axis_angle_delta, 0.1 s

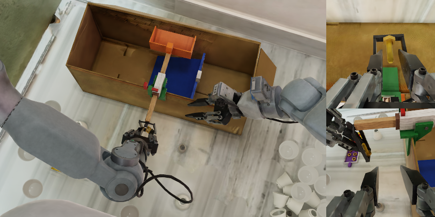R 423 8 229, -16 80 -57, 99 9 -14, 31. L 348 105 180, 57 2 -82, -4 100 0, 22. Camera 110 -14 1211, 29 9 -95, 30 -95 0

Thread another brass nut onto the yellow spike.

right position: 0.0 0.0 0.0; gripper: 3.2
left position: -1.0 -0.1 1.4; rotation: -0.44 0.36 -0.82 0.1; gripper: 2.1
